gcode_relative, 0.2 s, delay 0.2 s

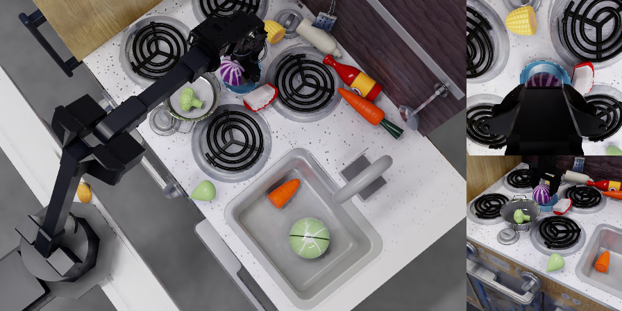R 406 66 57, -2 1 -100, -9 -100 -1, 52. Camera 191 -192 1027, 11 14 -98, 79 -61 0

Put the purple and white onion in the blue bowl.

G91 G1 X0.2 Y0.7 Z0.4 A0.0 B0.0 C0.0 S56.0
